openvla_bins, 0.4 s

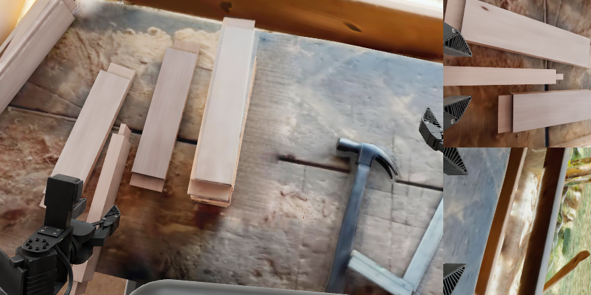R 425 -79 804, -4 -66 75, 100 -7 -1, 108. L -237 118 853, 10 -25 96, 98 22 -5, 56. Camera 922, 0 -23 -97

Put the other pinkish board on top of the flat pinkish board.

128 128 128 128 128 128 255 128 127 132 128 130 129 34
